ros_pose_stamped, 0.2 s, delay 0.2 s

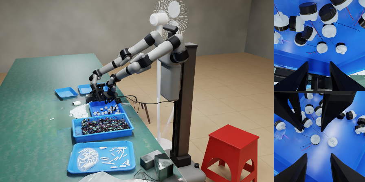R 481 -176 72, -29 55 -78, 88 47 0, 35. L 442 -130 64, 18 -39 -90, 89 45 -1, 33. Camera 890 1690 836, -33 -88 -34, -94 35 0
right_pose: {position: {x: 0.4811, y: -0.1761, z: 0.0718}, orientation: {x: -0.485, y: -0.810, z: -0.170, w: 0.282}}
right_gripper: {position: 0.0354}
left_pose: {position: {x: 0.4423, y: -0.1301, z: 0.0643}, orientation: {x: 0.512, y: 0.831, z: -0.119, w: 0.184}}
left_gripper: {position: 0.0325}

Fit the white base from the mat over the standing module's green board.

right_pose: {position: {x: 0.4802, y: -0.1765, z: 0.0712}, orientation: {x: -0.486, y: -0.810, z: -0.170, w: 0.282}}
right_gripper: {position: 0.0350}
left_pose: {position: {x: 0.4442, y: -0.1246, z: 0.0740}, orientation: {x: 0.512, y: 0.831, z: -0.112, w: 0.185}}
left_gripper: {position: 0.0328}
